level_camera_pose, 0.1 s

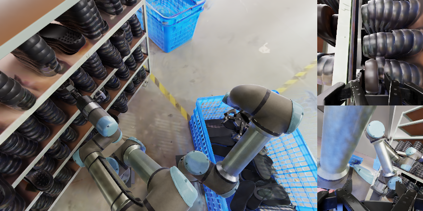R 332 802 276, -81 0 -58, -55 -35 76, 88. L -431 649 437, -72 12 69, 11 99 -6, 50. Camera 1452, -2 88 47, 100 2 0
R583701319419500442445465576088 L392662359428512569511599494050

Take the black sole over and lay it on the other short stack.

R583700319419500442445465576088 L395663358428513569512599494075
